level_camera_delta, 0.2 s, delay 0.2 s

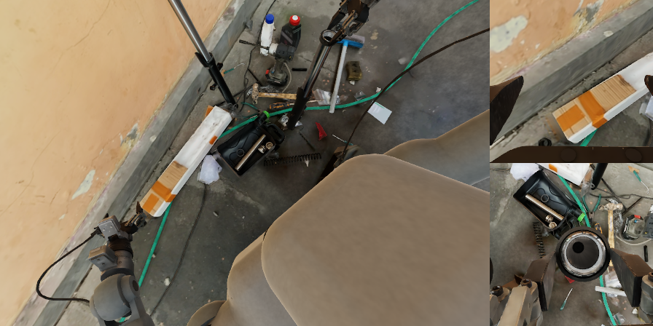R 235 568 518, -34 94 1, 3 0 100, 50. L -395 820 73, -31 57 76, 92 -1 39, 101. Camera 1198, 0 96 26, 100 0 0

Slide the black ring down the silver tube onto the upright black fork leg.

R500501500500500500516
